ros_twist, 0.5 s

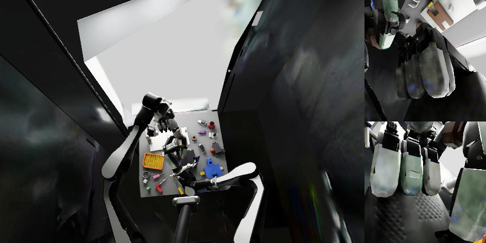R 444 19 247, 94 -18 -28, -30 -82 -49, 18, tips 48 89 68, 52 49 75, 23 78 2, 36 76 -13, 48 75 -28. L 449 38 262, -44 -76 -47, 54 20 -82, 37, tips 30 -107 65, 35 -48 72, 9 -85 -1, 27 -83 -16, 40 -82 -29. Camera 74 8 1189, 43 0 -90, -4 -100 -2

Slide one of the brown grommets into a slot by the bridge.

right_twist: {linear: {x: 0.000, y: 0.000, z: 0.000}, angular: {x: 0.00, y: 0.00, z: 0.00}}
right_gripper: {position: 0.000}
right_thumb: {thumb_x: 0.000, thumb_y: 0.000, thumb_z: 0.000}
right_index: {index_x: 0.000, index_y: 0.000, index_z: 0.000}
right_middle: {middle_x: 0.000, middle_y: 0.000, middle_z: 0.000}
right_ring: {ring_x: 0.000, ring_y: 0.000, ring_z: 0.000}
right_little: {little_x: 0.000, little_y: 0.000, little_z: 0.000}
left_twist: {linear: {x: -0.003, y: -0.016, z: -0.008}, angular: {x: -0.01, y: -0.01, z: 0.02}}
left_gripper: {position: 0.043}
left_thumb: {thumb_x: 0.000, thumb_y: 0.000, thumb_z: 0.000}
left_index: {index_x: 0.000, index_y: 0.000, index_z: 0.000}
left_middle: {middle_x: 0.000, middle_y: 0.000, middle_z: 0.000}
left_ring: {ring_x: 0.000, ring_y: 0.000, ring_z: 0.000}
left_little: {little_x: 0.000, little_y: 0.000, little_z: 0.000}
